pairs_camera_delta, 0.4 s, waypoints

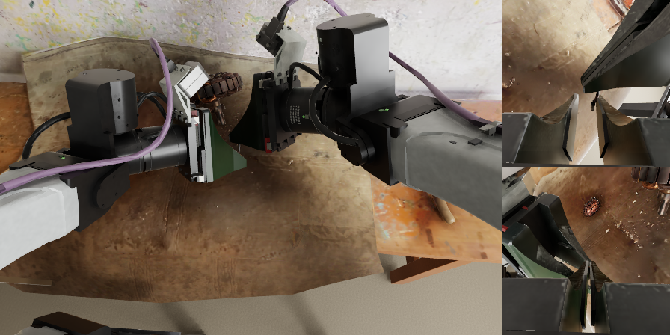R -21 -52 467, -83 -11 55, 55 -34 76, 2. L -26 -16 488, 83 -19 52, 55 30 -78, 22. Camera 550, -4 -46 -89

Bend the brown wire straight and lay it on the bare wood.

R: position x=+12 y=-6 z=+8 rotation rx=+0.3 ry=+1.4 rz=+0.4 grip=-2 | L: position x=+1 y=-2 z=-2 rotation rx=+0.0 ry=+0.8 rz=+0.3 grip=+1
